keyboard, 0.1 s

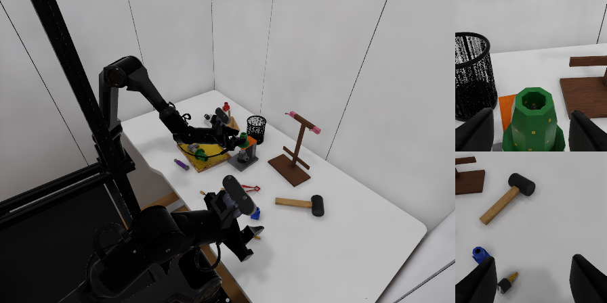R 49 446 283, 69 55 47, 51 9 -86, 48. L 45 558 709, 83 36 43, 45 1 -89, 46. Camera 696, 0 67 75, 100 0 0

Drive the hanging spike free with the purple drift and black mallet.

R> d6 w4 i1 e1 j1 x1 L> a5 f1 s1 e2 j2
